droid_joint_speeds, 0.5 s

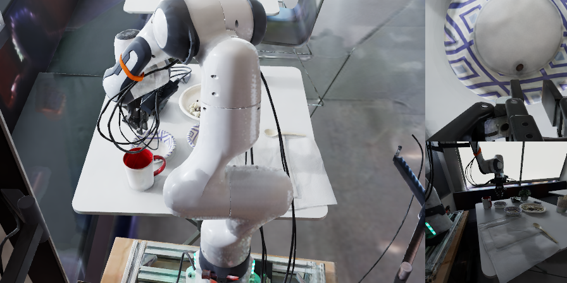R joints 8 21 26 -128 -18 146 -17, 447 311 92, 0 -1 -100, -91 40 -1, 23. Camera -565 -30 1063, 71 8 -70, 13 -99 1

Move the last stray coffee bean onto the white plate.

[0.05, 0.14, -0.07, 0.02, -0.11, 0.11, 0.08, 0.73]
